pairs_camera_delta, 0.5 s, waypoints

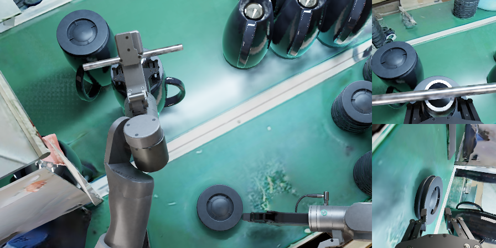R 151 221 1012, -91 6 42, -42 -29 -86, 29. L -104 -123 880, -15 -62 77, 98 -19 4, 50. Camera 1087, 0 -29 -96

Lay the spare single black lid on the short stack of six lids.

R: position x=+0 y=+0 z=+0 rotation rx=+0.1 ry=+0.0 rz=+0.0 grip=-1 | L: position x=-2 y=+3 z=+9 rotation rx=-0.2 ry=-0.6 rz=+0.1 grip=-42
